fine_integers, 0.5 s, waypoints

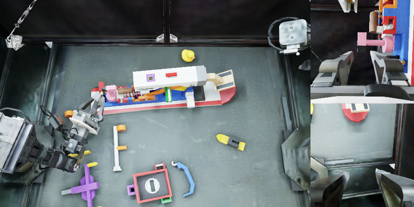R 207 -332 286, 19 9 -98, 98 -2 19, 39. L 165 206 102, 96 -29 3, 2 -3 -100, 34. Camera -127 -7 849, 35 5 -94, 3 -100 -4
20686,-33208,28575,21712,21529,3123,3892,16475,20619,10190,-10535,13873,-14580,3369

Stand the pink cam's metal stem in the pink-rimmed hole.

20684,-33182,28552,21720,21517,3142,3876,14817,21166,10071,-10440,13914,-14574,3480
